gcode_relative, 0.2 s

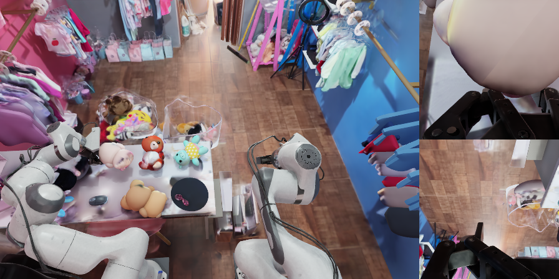R 345 -311 412, 48 0 -88, -1 100 0, 88. L 590 532 85, 5 -26 -96, -99 -16 -1, 41. Camera -136 -31 1270, 57 -3 -82, -6 -100 0

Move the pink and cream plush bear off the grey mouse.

T2 G91 G1 X2.5 Y-0.9 Z-9.9 A-0.2 B-0.4 C-0.2 S0.5
